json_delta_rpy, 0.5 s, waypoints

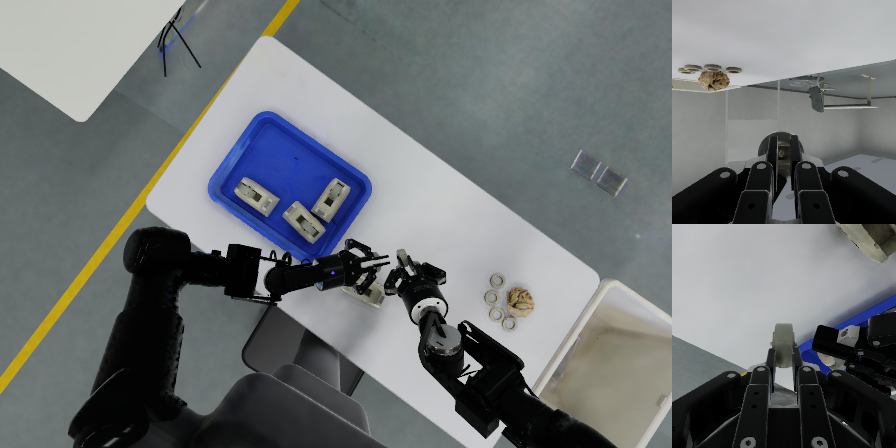R 345 -16 174, 35 36 -86, -72 70 0, 18. L 322 23 139, 66 -67 -35, 71 70 0, 12. Camera 306 148 1003, 3 2 -100, 56 -83 0

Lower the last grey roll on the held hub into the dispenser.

{"right": {"position": {"x": -17.9, "y": 5.2, "z": -6.5}, "rotation": {"roll": -1.4, "pitch": -1.0, "yaw": 7.3}, "grip": 0.00}, "left": {"position": {"x": -27.3, "y": 30.0, "z": 4.1}, "rotation": {"roll": 5.1, "pitch": 4.1, "yaw": -4.7}, "grip": 0.13}}
